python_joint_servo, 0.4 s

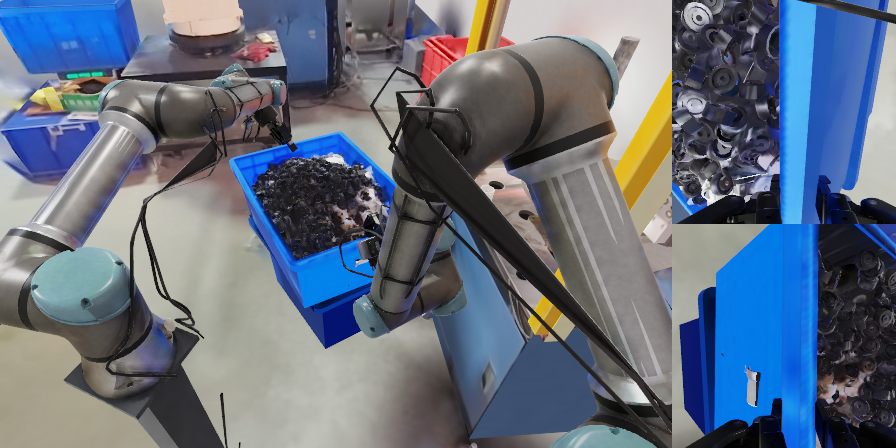R joints -38 -136 -126 38 88 92, 492 60 551, 46 54 -70, 46 53 71, 30. L joints 100 -16 31 -93 -131 47, 834 454 554, -4 -67 -74, 51 62 -59, 29. Camera -193 -134 1236, 69 29 -66, 38 -92 0
right.servo_j([-0.668, -2.381, -2.203, 0.661, 1.540, 1.611])
right.gripper.move(0.030)
left.servo_j([1.753, -0.273, 0.535, -1.618, -2.284, 0.821])
left.gripper.move(0.029)

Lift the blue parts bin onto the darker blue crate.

right.servo_j([-0.668, -2.383, -2.203, 0.665, 1.541, 1.611])
right.gripper.move(0.005)
left.servo_j([1.755, -0.273, 0.537, -1.620, -2.291, 0.824])
left.gripper.move(0.004)
